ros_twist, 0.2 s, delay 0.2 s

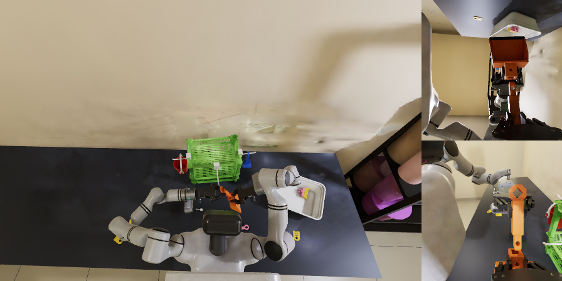R 248 -79 306, -14 81 -56, 99 11 -8, 24. L 250 -24 385, 7 -99 8, 100 7 -7, 18. Camera -126 14 1422, 54 2 -84, 3 -100 -1

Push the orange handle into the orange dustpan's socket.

right_twist: {linear: {x: 0.000, y: -0.001, z: -0.002}, angular: {x: 0.00, y: 0.00, z: 0.00}}
right_gripper: {position: 0.000}
left_twist: {linear: {x: -0.009, y: -0.013, z: -0.010}, angular: {x: 0.40, y: 0.27, z: 0.37}}
left_gripper: {position: 0.000}
